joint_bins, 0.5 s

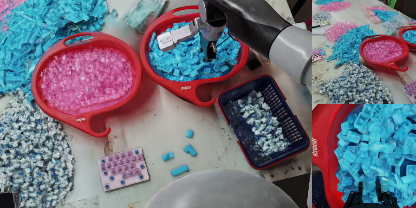R joints 102 21 -133 -57 45 22 62, 537 -193 103, 0 0 -100, 100 2 0, 27. L joints 78 34 -83 -127 -56 31 -50, 248 435 269, 74 -30 -60, -36 -93 2, 69. Camera 130 48 1072, 28 -6 -96, -22 -98 0

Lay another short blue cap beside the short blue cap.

123 131 139 129 116 132 132 61 128 128 128 128 128 128 128 255
